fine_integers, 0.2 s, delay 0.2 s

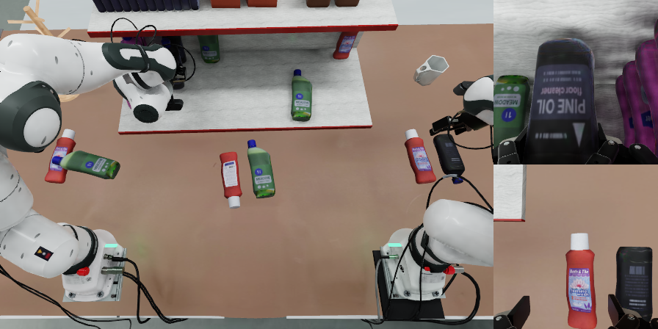R 352 -629 176, 9 12 -99, 7 -99 -12, 89. L 654 304 147, 87 1 -49, -2 100 0, 72. Camera -94 15 1044, 36 0 -93, 0 -100 0
35246,-62931,17584,-30157,-1048,-1428,8860,65443,30391,14667,-186,20787,95,7151

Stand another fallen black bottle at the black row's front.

34667,-70327,13942,-31021,-612,-756,8860,65424,30669,14862,-220,20757,124,3249
